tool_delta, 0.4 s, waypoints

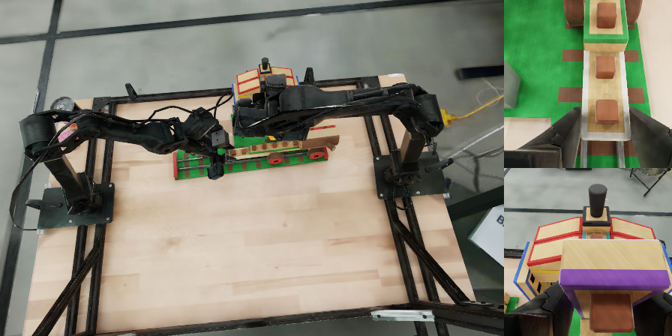R 37 630 442, -11 54 83, 99 0 14, 31. L -77 843 373, 69 72 9, 13 0 -99, 31. Camera 890, -2 93 36, 100 2 0

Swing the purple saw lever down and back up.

R509501506500503500469 L500500500500500500494
